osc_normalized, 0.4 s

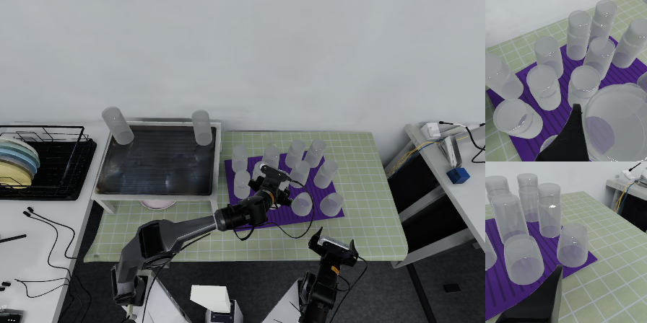R 157 -375 168, 85 -38 -35, -40 -92 3, 100. L 296 -167 262, 66 -36 -66, -48 -87 0, 60. Camera -114 -50 1084, 52 -1 -86, 2 -100 2

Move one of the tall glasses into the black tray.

[0.000, 0.000, 0.000, 0.000, 0.000, 0.000, -1.00, 0.070, 0.473, 0.299, 0.001, 0.000, -0.249, 0.26]
